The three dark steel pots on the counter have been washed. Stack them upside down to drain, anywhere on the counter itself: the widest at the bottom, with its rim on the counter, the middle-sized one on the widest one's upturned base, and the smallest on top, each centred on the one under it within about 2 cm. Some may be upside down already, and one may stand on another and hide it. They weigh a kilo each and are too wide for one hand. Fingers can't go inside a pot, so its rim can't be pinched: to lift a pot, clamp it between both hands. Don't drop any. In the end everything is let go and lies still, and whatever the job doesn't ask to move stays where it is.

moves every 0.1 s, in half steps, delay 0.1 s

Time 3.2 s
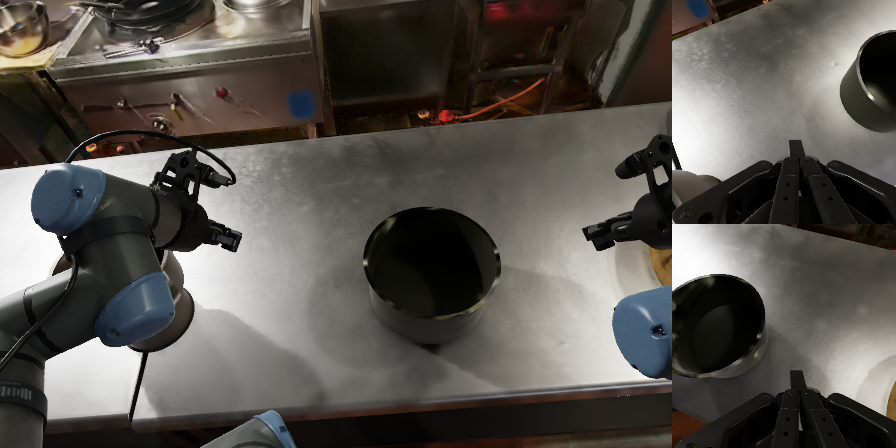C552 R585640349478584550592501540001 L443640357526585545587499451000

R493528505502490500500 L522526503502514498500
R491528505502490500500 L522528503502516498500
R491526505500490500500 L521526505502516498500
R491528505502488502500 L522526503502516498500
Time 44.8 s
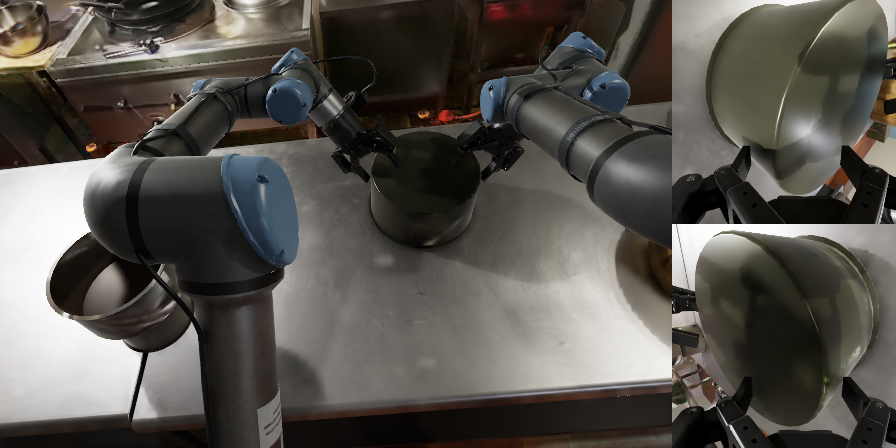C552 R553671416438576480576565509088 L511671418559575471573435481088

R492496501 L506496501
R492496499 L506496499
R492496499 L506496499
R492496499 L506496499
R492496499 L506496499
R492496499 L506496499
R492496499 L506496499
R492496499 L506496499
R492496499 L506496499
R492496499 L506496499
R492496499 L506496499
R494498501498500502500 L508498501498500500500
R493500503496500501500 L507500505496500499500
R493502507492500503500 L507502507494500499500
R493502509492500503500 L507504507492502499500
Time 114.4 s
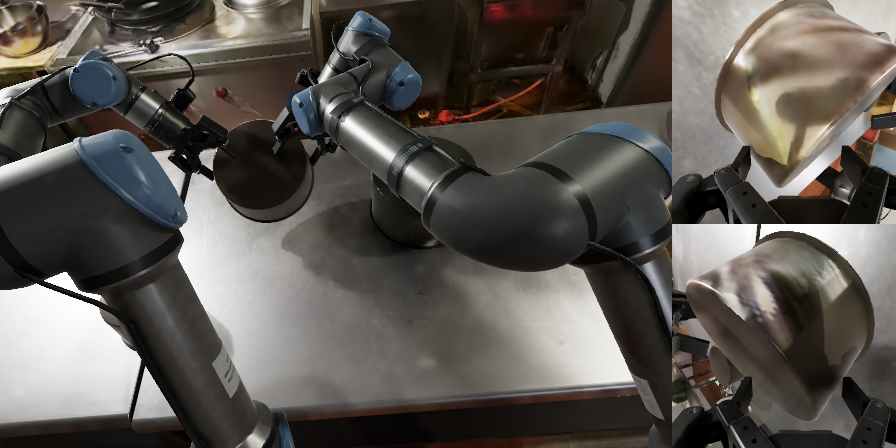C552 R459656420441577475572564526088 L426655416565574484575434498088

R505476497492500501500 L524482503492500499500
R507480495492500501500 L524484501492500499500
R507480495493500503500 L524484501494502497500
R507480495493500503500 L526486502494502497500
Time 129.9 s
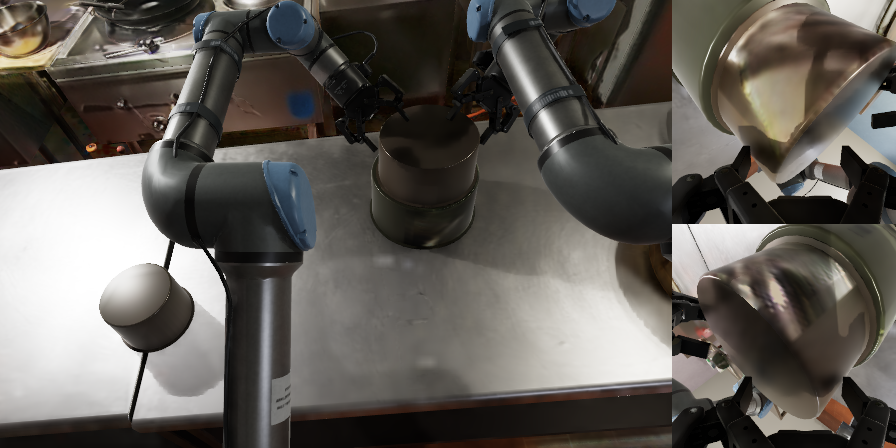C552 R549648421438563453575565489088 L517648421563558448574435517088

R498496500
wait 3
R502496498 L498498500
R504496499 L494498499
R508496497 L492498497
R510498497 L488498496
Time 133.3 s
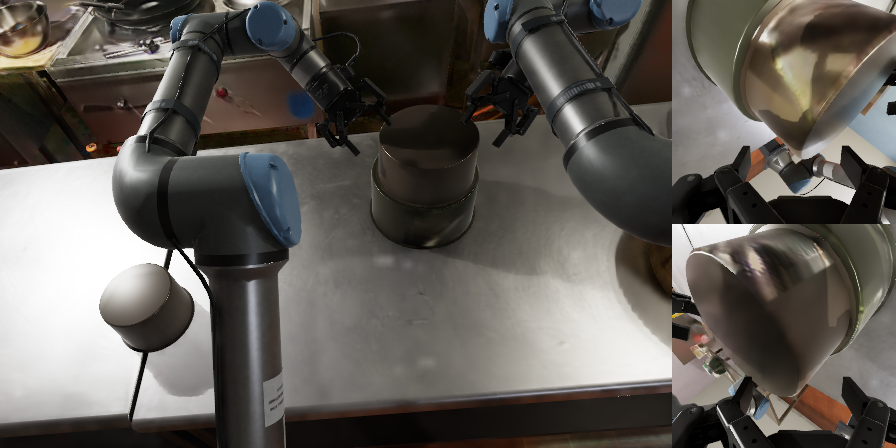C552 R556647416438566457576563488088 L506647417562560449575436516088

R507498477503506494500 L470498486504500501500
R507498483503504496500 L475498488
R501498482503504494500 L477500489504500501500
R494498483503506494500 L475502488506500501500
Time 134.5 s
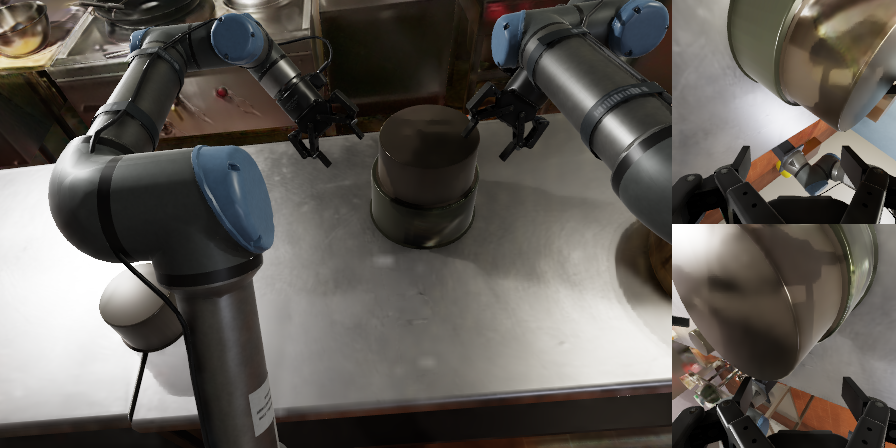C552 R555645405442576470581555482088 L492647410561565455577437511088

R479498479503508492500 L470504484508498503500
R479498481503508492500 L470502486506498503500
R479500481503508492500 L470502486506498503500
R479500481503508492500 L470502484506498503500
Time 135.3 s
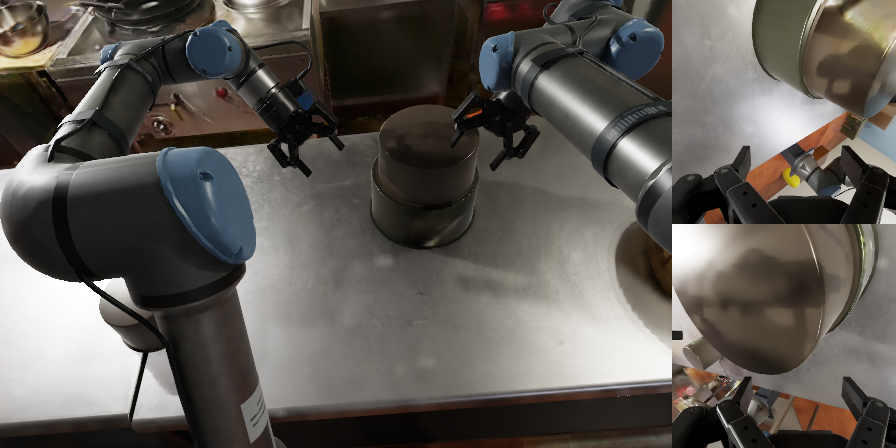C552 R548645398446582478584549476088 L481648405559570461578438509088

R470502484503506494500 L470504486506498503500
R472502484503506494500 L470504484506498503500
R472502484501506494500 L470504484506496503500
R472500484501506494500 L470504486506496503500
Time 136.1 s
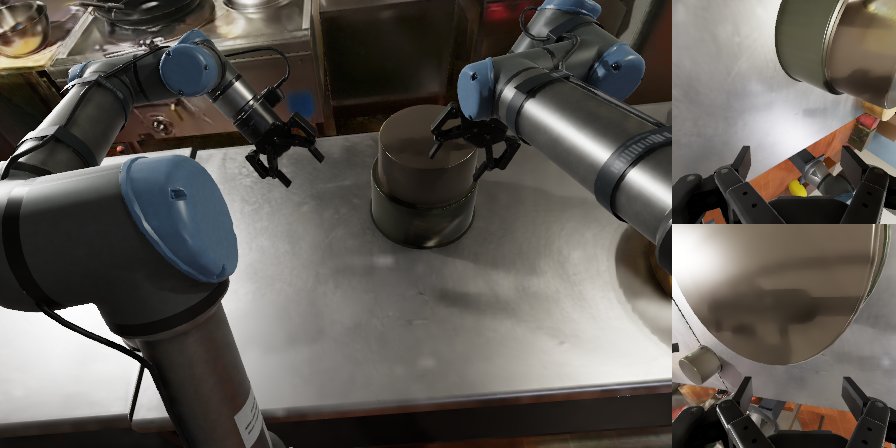C552 R538645392451586485585544471088 L471649399558575468580441507088

R467504487501504496500 L470502484505496505500
R469504488501504496500 L470504484505496505500
R470502486503504496500 L470504484505496505500
R469502488503504496500 L472504486506496503500
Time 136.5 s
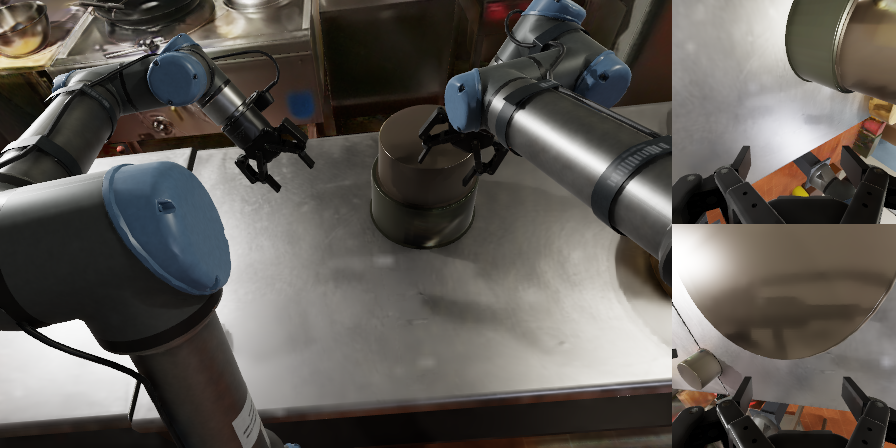C552 R533645390453587487586542470088 L466650397557577472582443507088

R467504487503504496500 L472504486506496503500
R471504488 L473504488
R471504488501502496500 L474504486504498503500
R471504490 L474502486504498503500
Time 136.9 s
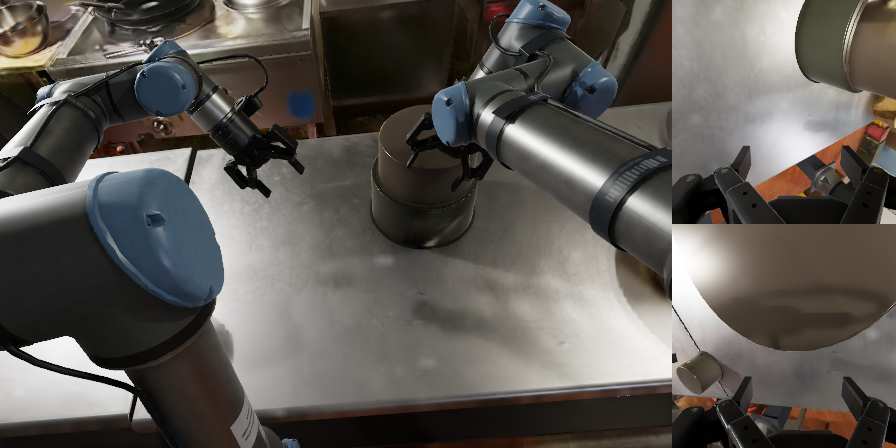C552 R528645388454588489586540468088 L461650394556579475582444507088

R467506489501502496500 L472504484505496505500
R469506490 L472502486505496505500
R469506490502502498500 L472504486505496505500
R469506490502502498500 L472504486504496503500
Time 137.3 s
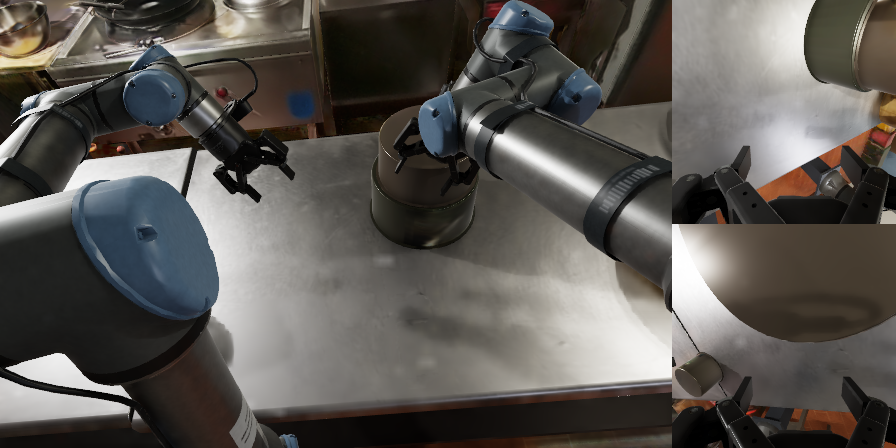C552 R522646386456589490586539468088 L456651392554581479584446507088

R467506489 L472504486504496503500
R471504490500502498500 L474504486504496503500
R471504490 L474502486505496505500
R471506490 L472504486503496505500
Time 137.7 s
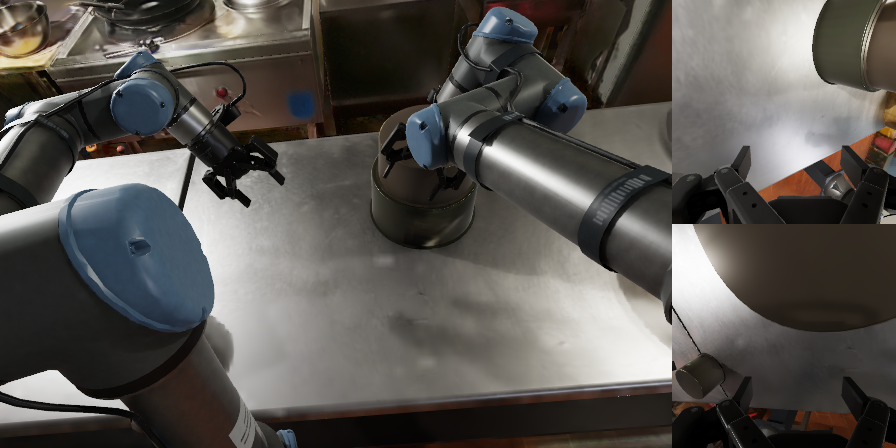C552 R517647384457590491586539467088 L451651389553583482584447508088

R467508491500502498500 L472502486503496505500
R467508491 L472504486504496503500
R467508491 L472504486506496503500
R467506491 L470504486504496503500
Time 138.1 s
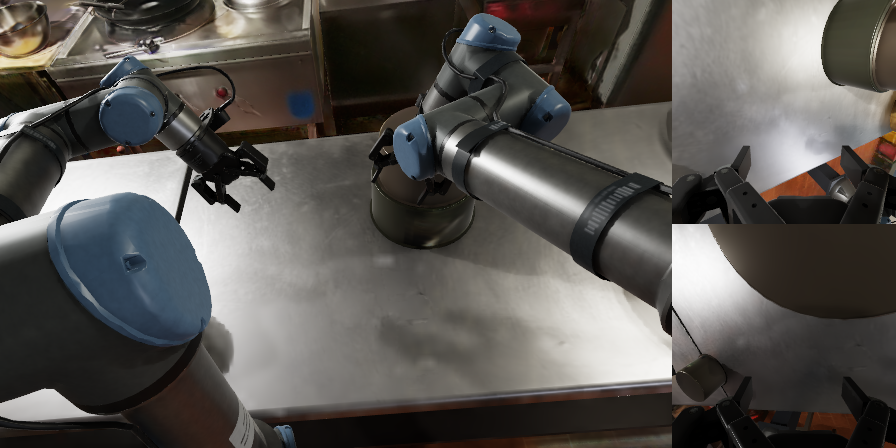C552 R511648383457590492586538466088 L446652387552584486585449508088

R467506491 L470502486503496505500
R469508492 L472502486503496505500
R469512492500500498500 L472504486503496505500
R469512492 L472504486504496503500
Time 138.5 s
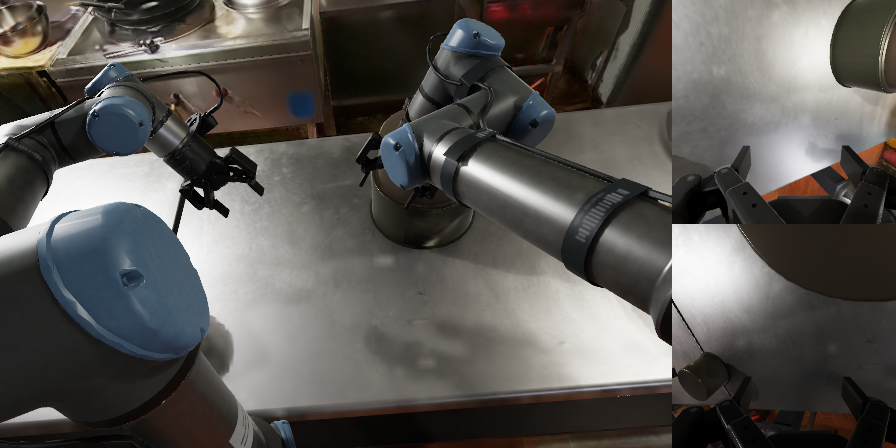C552 R506648381457590492586538466088 L441652385550586489586451509088

R467512491502500500500 L470504486504496503500
R467512491 L470502486504494503500
R467514493 L470504486503494505500
R467512493 L472504486503494505500
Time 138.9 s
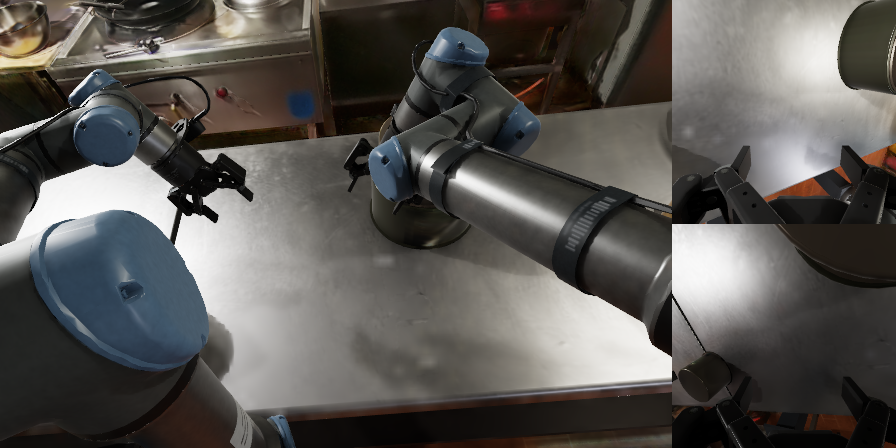C552 R500650380457590493586539467088 L436653382549587492587452511088

R469512493 L472504486503496505500
R469510492500498500500 L472502486
R469512492 L470502484502496502500
R467514493500498502500 L470504484502496502500
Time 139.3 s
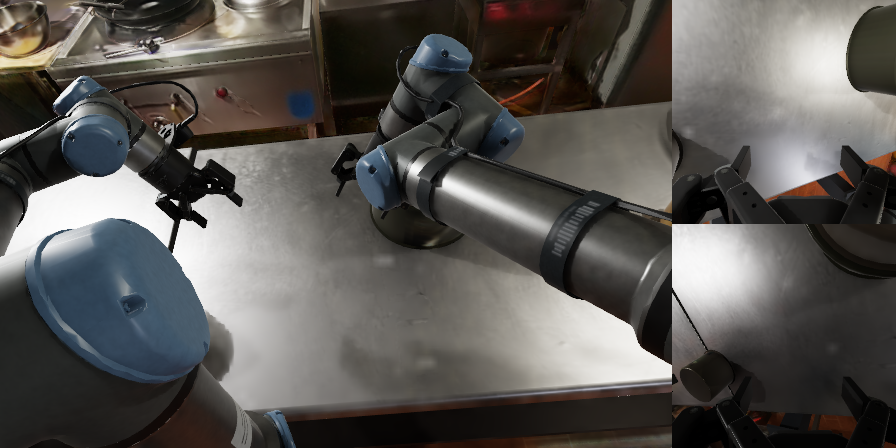C552 R494651378457590493586539467088 L431653380547588495588454512088

R467514493 L470504484503494505500
R467514493500498502500 L470504486503496505500
R467512493 L470504486503496505500
R467514493500498502500 L470504486502496502500
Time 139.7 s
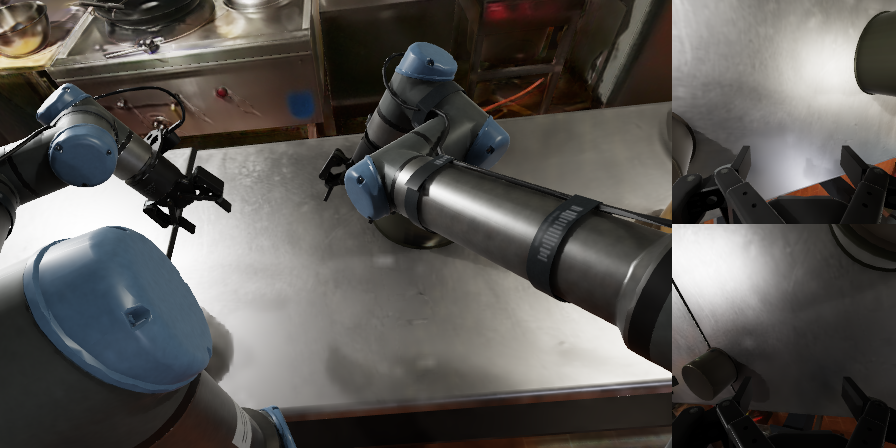C552 R488652377456589493586540468088 L425654377545589498589456514088

R467514493 L472504486502496502500
R469512493500498502500 L472502486502496502500
R469514493500496502500 L472504486502496502500
R468512495 L472504486502496502500
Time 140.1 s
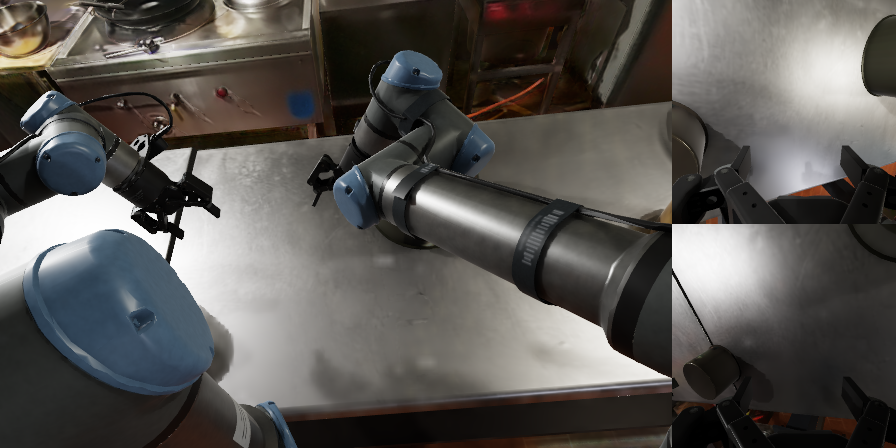C552 R483654376455589493586541469088 L420654375544590500589457516088

R466512495499496504500 L470504486502496502500
R466510495 L470504484504496503500
R466512495499498504500 L470504484
R464512495502498502500 L472504484502496502500
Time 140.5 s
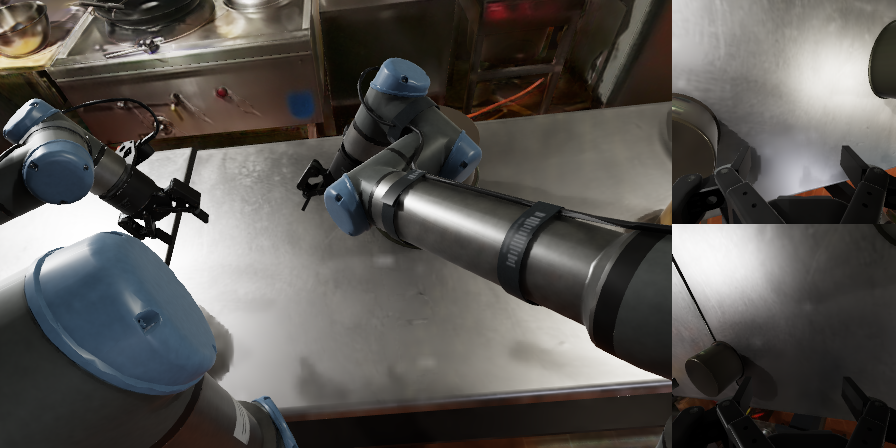C552 R477656375453588492586543471088 L415654372542591503589458517088

R464512495501498504500 L470504486501496504500
R469512493 L474504486
R473514494498498502500 L473504488502496502500
R471514494500496502500 L474504486
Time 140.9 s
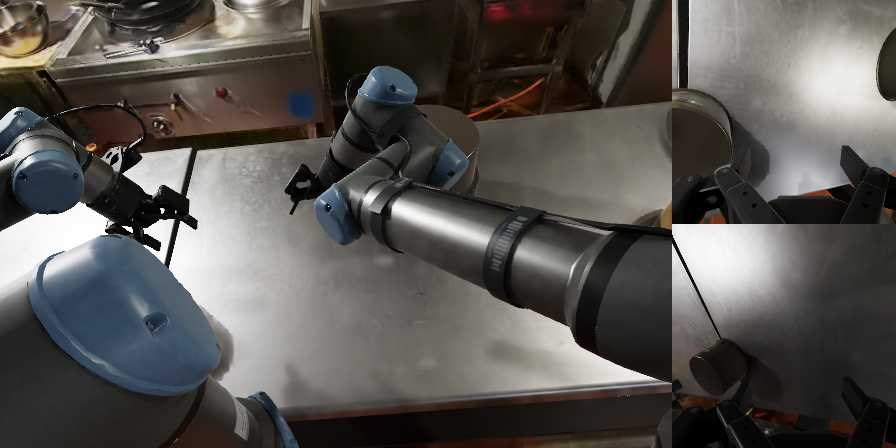C552 R472657375452587492585545472088 L410655370540591505589459519088

R466514495499496504500 L472504484502496502500
R464512495501496504500 L470504484
R466514495499496504500 L472504486504496503500
R466512495 L470506486
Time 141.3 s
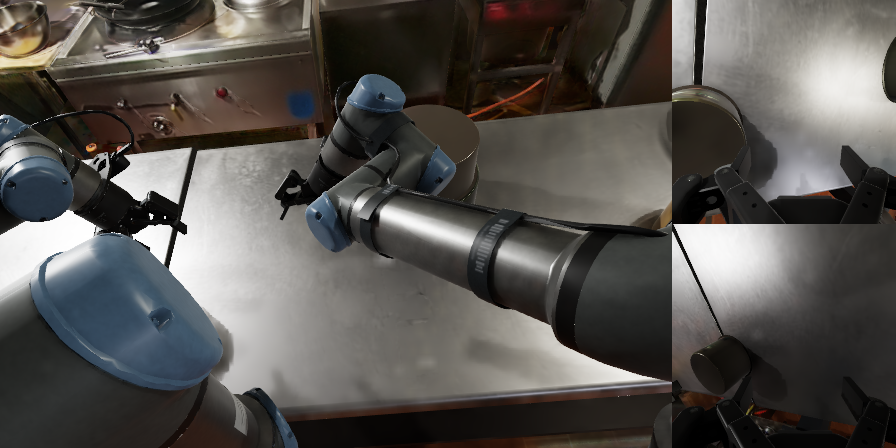C552 R466659374450586491585547474088 L404655367539592506589460520088

R466514495499496504500 L472506486
R468512495 L474504486502498500500
R468512497499496504500 L474506484
R468512497499496504500 L474506484502496500500
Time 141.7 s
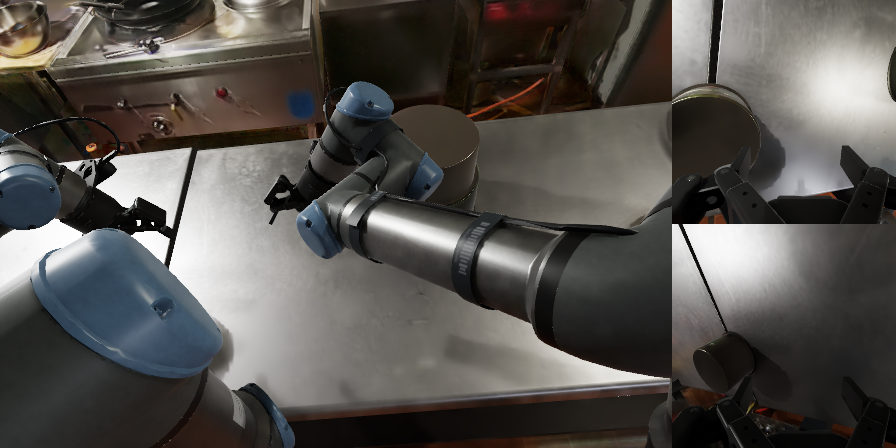C552 R461661373448585491584548476088 L399656365539592508589460521088

R466514495499496504500 L472506486
R466512495499496504500 L472506486502498502500
R464512495499496504500 L472506486
R464512497 L472506486502498500500
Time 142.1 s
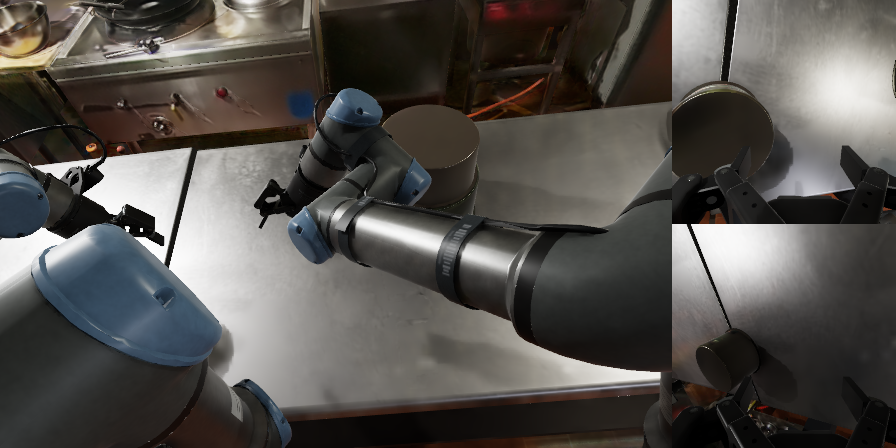C552 R455662372447584489584550478088 L394657362538592510589461522088

R466514495501496504500 L474506486
R468512495 L476506486502498500500
R472512496499496504500 L480506487
R474514496 L479506489502500500500
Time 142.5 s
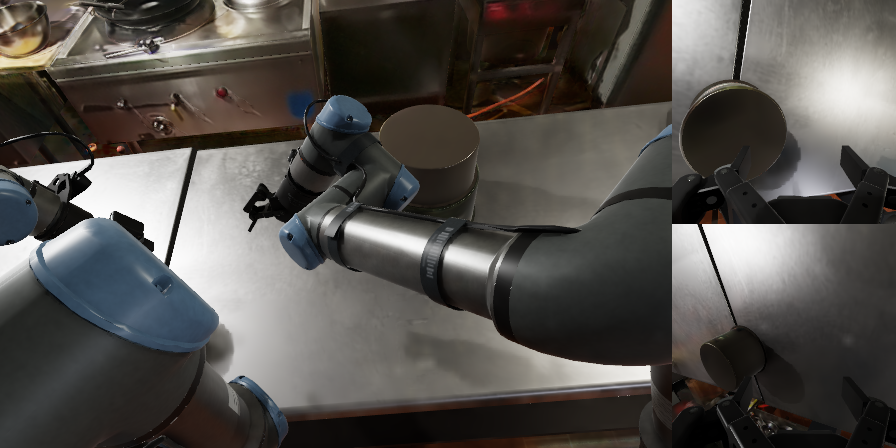C552 R450664372445583489583553480088 L390658360538592511589461522088

R476510499499498504500 L481506489
R478510497 L485506490
R480508497502498502500 L487506492502498498500
R482512495 L489506492
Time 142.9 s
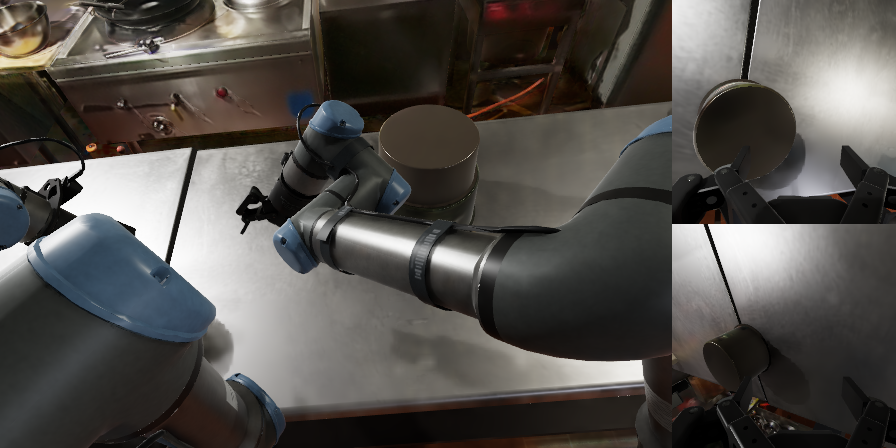C552 R446665371443582488582554481088 L386658358537592512589461522088

R484508498500498502500 L489506494
R486508498 L491504495
R486506498 L491504495
R486506500500498502500 L491504495
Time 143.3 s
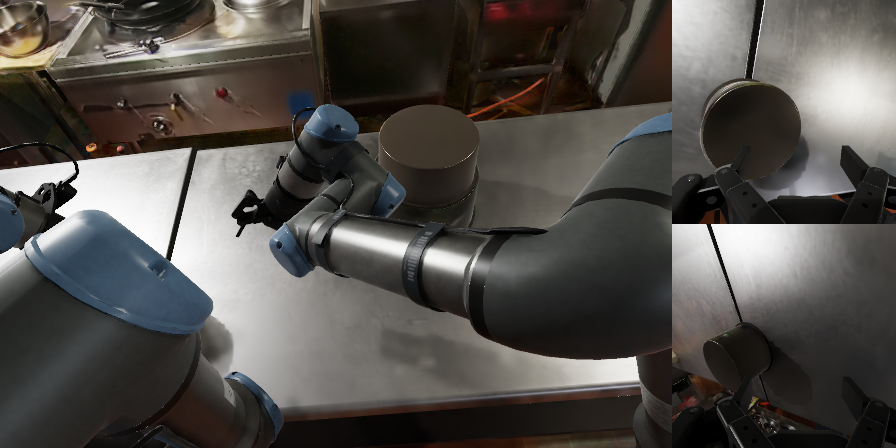C552 R443666371443581488582555482088 L384659357538592513589460522088

R488506500 L493504495
R490506499 L495504495
R492506499 L494502497502500500500
R490506499 L494502497
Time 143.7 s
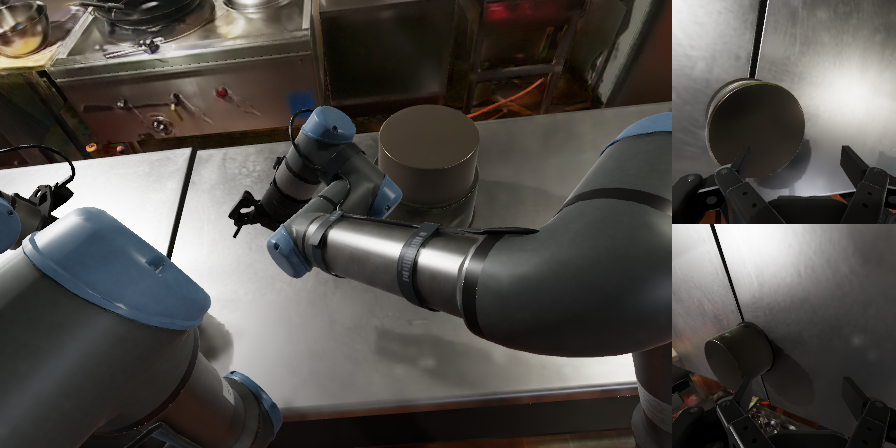C552 R442667371442581487581556482088 L383659356538592514589460522088

R492506501 L494502497
R492506499 L496502497
R492506499 L496504497
R492506499500498502500 L496504497
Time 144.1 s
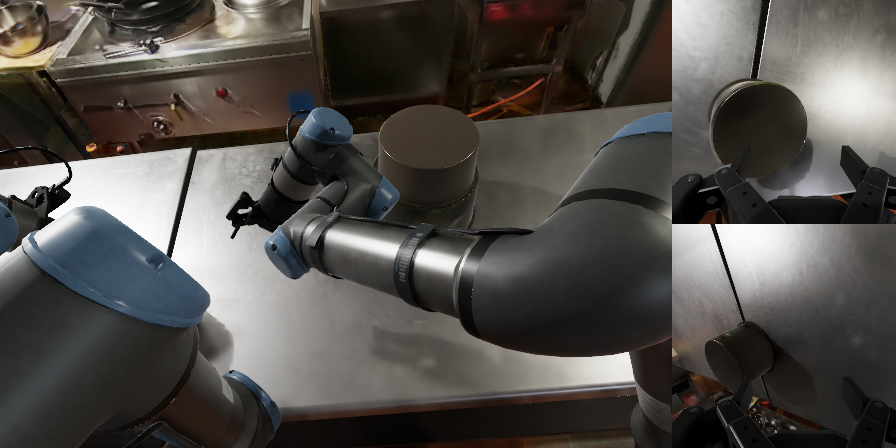C552 R441667371442580487581556482088 L382659356538592514589460522088

R492506499 L497504495
R492506499 L497502495
R494506499 L497502495
R492504499 L496502497
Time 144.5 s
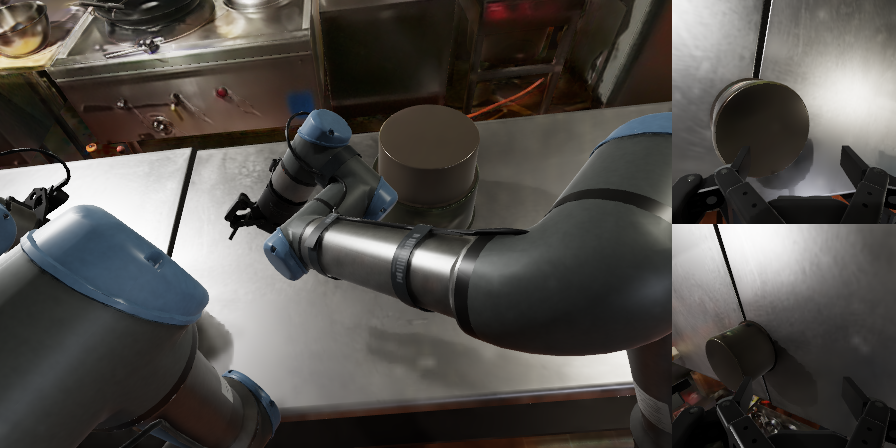C552 R440667370441580487581557483088 L381660355538592514589460522088

R494504499 L496502497
R492506501 L496504497
R494506501 L496502497
R496504499
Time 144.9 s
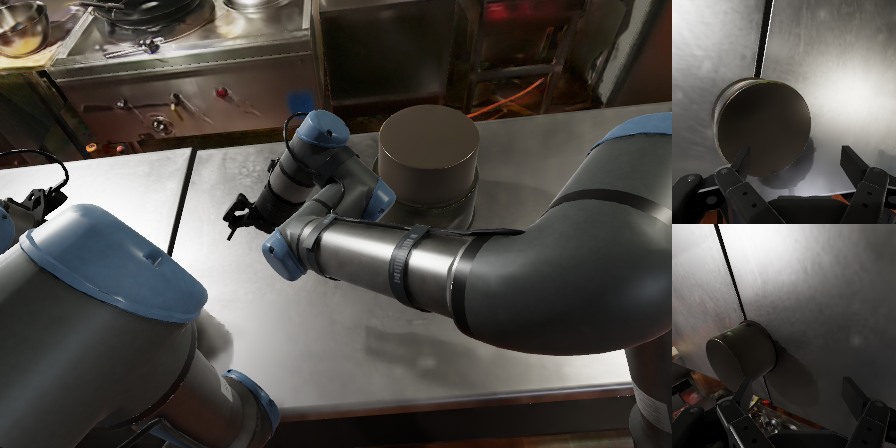C552 R439668370441580487581557483088 L380660355538592514589460522088

R498504500
R498504500
R498504500
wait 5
R488504498502498502500 L493504495502502498500
R478506497 L485508492
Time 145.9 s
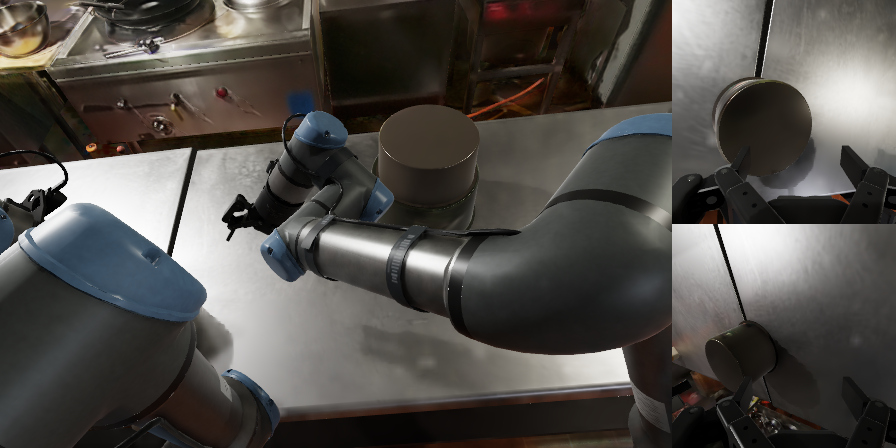C552 R438668370441580487581557483088 L380660355538592514589460522088

R468510495501496504500 L477510489505502497500
R468508497 L479508489
R468510497499496504500 L477508489505502497500
R468508495 L479508489
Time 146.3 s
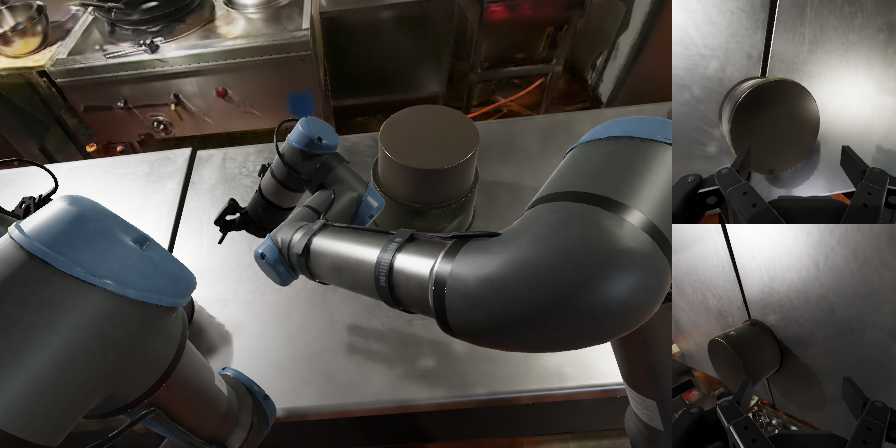C552 R433670370440579486580558485088 L376662353539591516589458520088

R468510495499496504500 L477510489504502499500
R468508495 L481508489
R470510498501498504500 L481510489504504499500
R468508495 L483510492505504497500
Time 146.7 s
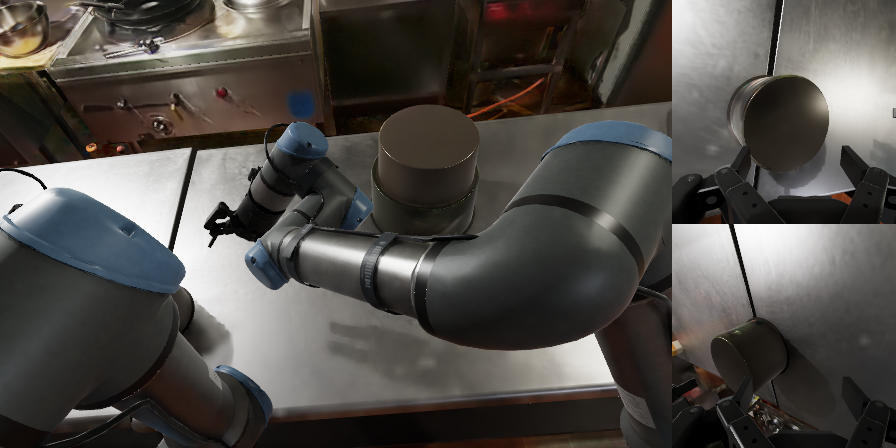C552 R427671369439578485579560487088 L373663351540590517589457518088

R468510497502498502500 L483512492505504495500
R468508497 L483510492505504497500
R468510497502498502500 L485510492505504497500
R468510495 L483510492504504499500
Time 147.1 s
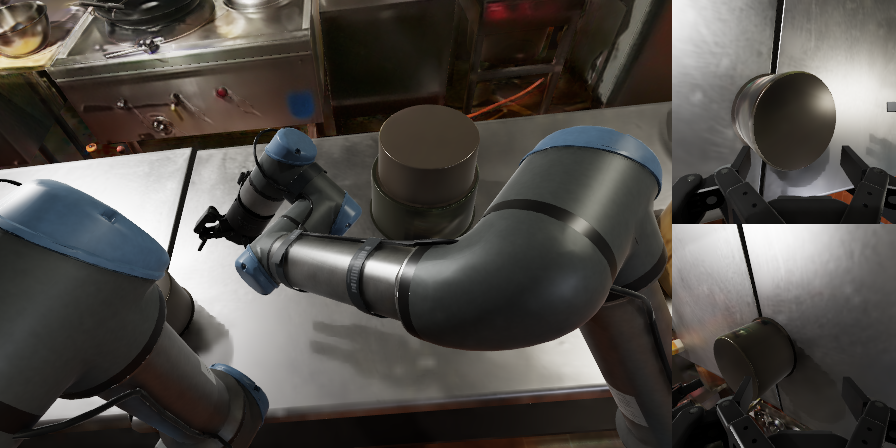C552 R421673369438577485578561488088 L370665349543588518588454514088

R468510495502498502500 L483510492505504497500
R472508496 L485510492505504497500
R470508498 L489512494505506497500
R470508498500498500500 L491512495505506497500
